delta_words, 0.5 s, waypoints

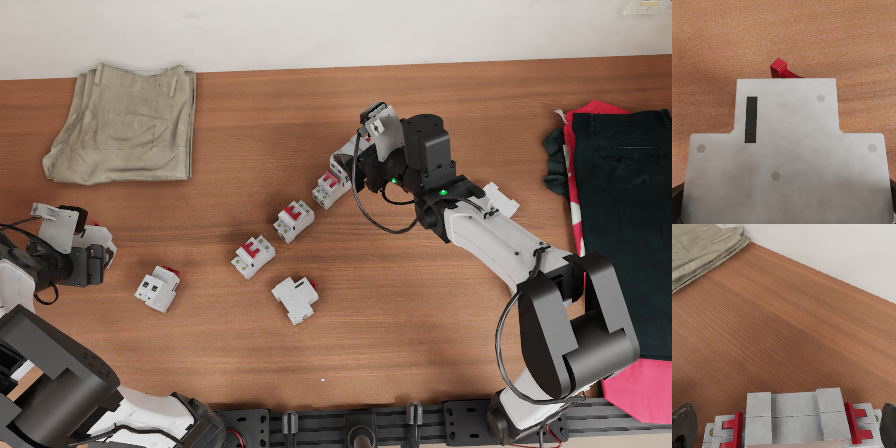R 31 739 435, -60 46 66, 75 4 66, 89. L -458 829 265, 6 86 50, 99 -1 -11, 77. Camera 904, -1 93 36, 100 1 0

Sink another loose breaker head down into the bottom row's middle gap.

R right 122 down 12 near 96 tipnear 32 cw 41 tipleft 5 close 16 L right 146 up 91 away 50 tipnear 13 cw 44 tipleft 31 close 11
